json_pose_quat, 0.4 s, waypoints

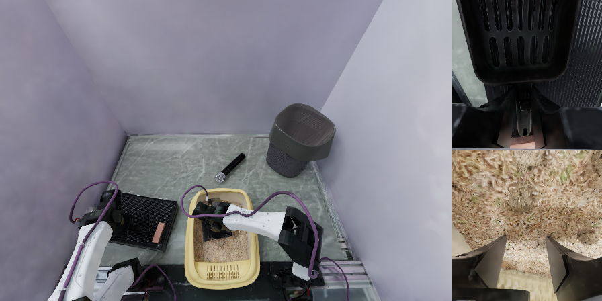R 144 14 34, 15 12 -98, 19 -98 -9, 61. L 174 379 82, 18 38 -91, 98 -18 12, 22. Camera -50 -2 858, 63 -4 -78, -3 -100 3
{"right": {"position": [0.144, 0.014, 0.034], "rotation": [0.052, -0.991, -0.091, -0.079], "gripper": 0.061}, "left": {"position": [0.174, 0.379, 0.082], "rotation": [0.089, -0.742, -0.635, -0.197], "gripper": 0.022}}

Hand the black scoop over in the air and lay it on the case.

{"right": {"position": [0.131, -0.012, 0.029], "rotation": [-0.001, -0.995, -0.090, -0.039]}, "left": {"position": [0.173, 0.379, 0.082], "rotation": [0.090, -0.741, -0.636, -0.197], "gripper": 0.000}}
